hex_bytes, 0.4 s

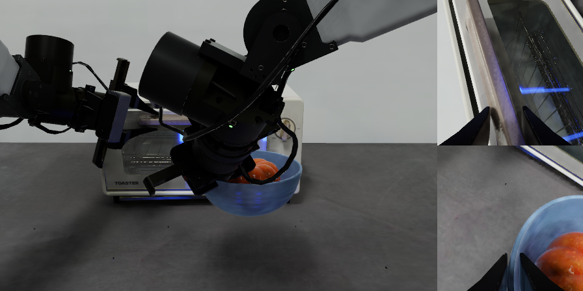R -19 192 510, -22 66 72, 83 -26 49, 7. L -108 162 707, 72 29 63, -29 95 -10, 22. Camera 339, 0 28 96, 100 0 0

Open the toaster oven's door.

800800800800800800FFFA039B16F69A872CA0AFFF
